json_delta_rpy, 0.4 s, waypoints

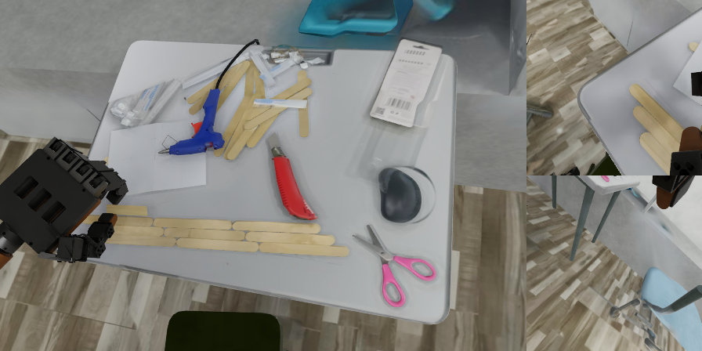R 335 -560 118, 79 -1 -61, 3 100 1, 150, tips -94 -46 167, -184 -207 116, -161 -231 111, -38 -90 42, -19 -109 35. L 605 242 35, 13 4 -99, 99 9 13, 17, tips -95 81 142, -88 104 144, -57 110 138, -37 91 42, -19 109 35. Camera 435 -242 727, 34 28 -90, 21 -95 -22

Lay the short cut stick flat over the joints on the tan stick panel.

{"right": {"thumb": {"thumb_x": 0.0, "thumb_y": 0.5, "thumb_z": 0.2}, "index": {"index_x": 0.1, "index_y": 0.1, "index_z": 0.2}, "middle": {"middle_x": 0.7, "middle_y": 0.5, "middle_z": 0.9}, "ring": {"ring_x": -0.1, "ring_y": -0.1, "ring_z": -0.3}, "little": {"little_x": -0.3, "little_y": -0.2, "little_z": -0.5}}, "left": {"position": {"x": -7.1, "y": -25.9, "z": -0.6}, "rotation": {"roll": 1.0, "pitch": 0.2, "yaw": -0.4}, "thumb": {"thumb_x": -0.1, "thumb_y": -0.5, "thumb_z": 0.5}, "index": {"index_x": 0.1, "index_y": 0.1, "index_z": 0.6}, "middle": {"middle_x": -0.1, "middle_y": 0.1, "middle_z": 0.0}, "ring": {"ring_x": -0.1, "ring_y": 0.1, "ring_z": -0.1}, "little": {"little_x": 0.3, "little_y": -0.1, "little_z": 0.7}}}
